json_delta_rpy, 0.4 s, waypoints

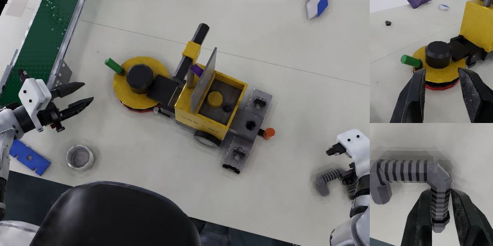R 253 -356 21, -4 -2 -100, 58 -81 -1, 18. L 277 215 127, 71 -65 -26, -67 -74 1, 32. Camera 83 -36 761, 27 7 -96, 24 -97 0

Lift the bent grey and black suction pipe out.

{"right": {"position": {"x": 0.7, "y": -2.0, "z": 2.0}, "rotation": {"roll": -0.3, "pitch": -0.2, "yaw": -0.6}, "grip": 0.06}, "left": {"position": {"x": 0.1, "y": 0.0, "z": 0.0}, "grip": 0.40}}
